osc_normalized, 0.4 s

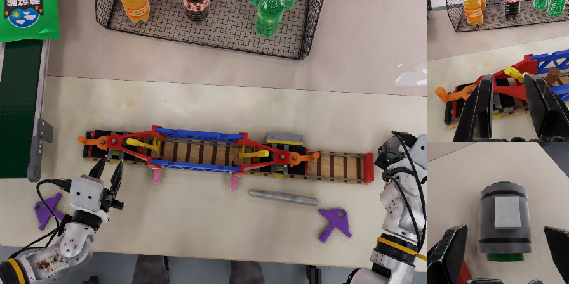R 339 -429 52, 60 -36 -71, -53 -85 -2, 69. L 282 171 138, 94 -21 -27, -23 -97 -6, 26. Camera 139 -29 850, 26 1 -97, 3 -100 0

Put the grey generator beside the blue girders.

[0.084, -0.050, -0.138, -0.024, 0.007, 0.008, -0.69, 0.001, -0.002, 0.000, 0.000, 0.000, 0.000, 0.35]
